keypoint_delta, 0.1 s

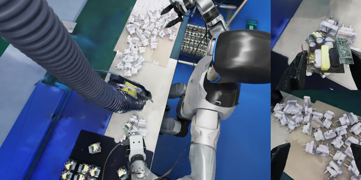R 149 584 572, -78 59 -18, -17 7 98, 82. L -8 665 2, -13 69 71, 99 8 11, 49. Camera 758, 0 95 32, 100 0 0

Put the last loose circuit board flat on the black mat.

L485496475443501489528507495
